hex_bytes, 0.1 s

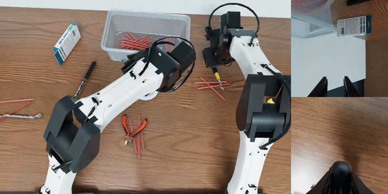R 248 806 504, -6 95 31, 97 -2 24, 22. L -53 651 408, -56 52 64, -74 3 -67, 18. Camera 858, 0 91 40, 100 0 0

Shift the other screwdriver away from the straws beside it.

80285082783C7DD770E8A7C38AA8577C682F73ECEF
